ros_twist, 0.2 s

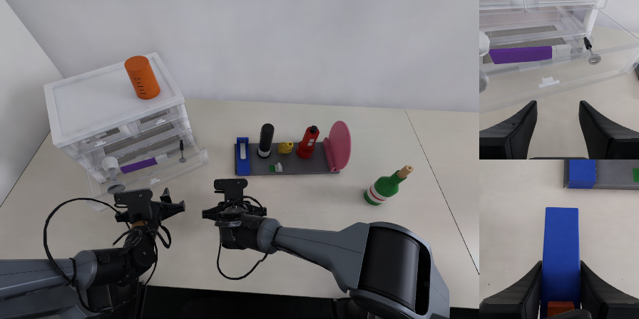R 238 24 69, 50 5 -87, 10 -100 0, 34. L 242 235 121, 84 16 -52, 22 -97 5, 46. Camera 3 -2 709, 53 3 -85, 7 -100 1

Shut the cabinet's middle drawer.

right_twist: {linear: {x: 0.000, y: 0.000, z: 0.000}, angular: {x: 0.00, y: 0.00, z: 0.00}}
right_gripper: {position: 0.000}
left_twist: {linear: {x: 0.002, y: 0.002, z: 0.001}, angular: {x: 0.00, y: 0.00, z: 0.00}}
left_gripper: {position: 0.046}
